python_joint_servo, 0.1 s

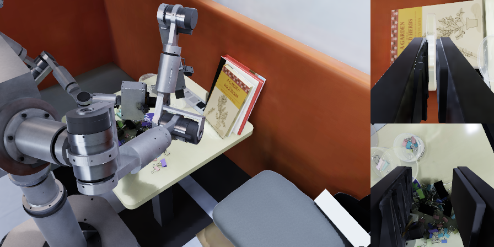R joints 166 -97 -79 -81 4 137 58, 431 -136 262, 20 7 -98, -51 -85 -17, 30. L joints 51 94 -18 -75 56 52 -14, 439 -51 147, 79 -59 -13, -12 6 -99, 6. Camera -107 -822 939, 46 56 -69, 77 -64 -1
right.servo_j([2.891, -1.699, -1.387, -1.408, 0.067, 2.389, 1.021])
right.gripper.move(0.030)
left.servo_j([0.899, 1.648, -0.319, -1.313, 0.986, 0.906, -0.241])
left.gripper.move(0.006)

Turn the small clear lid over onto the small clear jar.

right.servo_j([2.887, -1.700, -1.397, -1.406, 0.073, 2.387, 1.024])
left.gripper.move(0.000)
